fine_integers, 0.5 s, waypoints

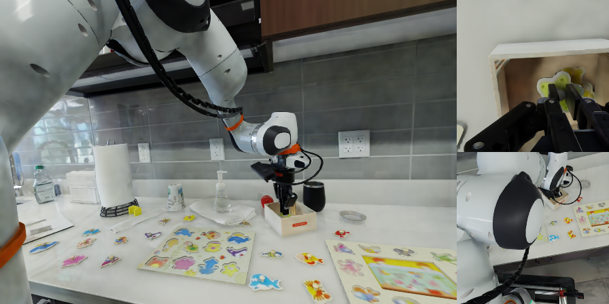R 643 -182 58, 8 4 -100, 79 61 8, 12. Camera -8 -313 352, 88 46 -11, 46 -89 -7
64267,-18191,5784,13677,27696,1053,1154

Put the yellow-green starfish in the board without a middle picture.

65227,-19720,10954,13144,28318,935,46
